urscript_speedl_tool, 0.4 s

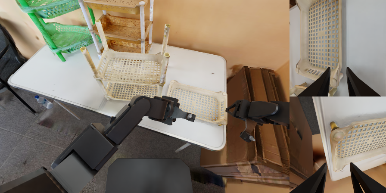R 372 509 218, -16 90 41, -92 -29 28, 41. L 128 519 225, 53 80 29, -26 48 -84, 29. Base. Camera 586, 0 87 50, 100 0 0

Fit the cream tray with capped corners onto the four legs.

speedl(in_tool([0.010, -0.007, 0.002, 0.03, 0.06, -0.04]), a=5) # right
rq_move(147) # right
speedl(in_tool([0.000, 0.000, 0.000, 0.00, 0.00, 0.00]), a=5) # left
rq_move(181) # left
set_base([0.000, 0.000, 0.000])
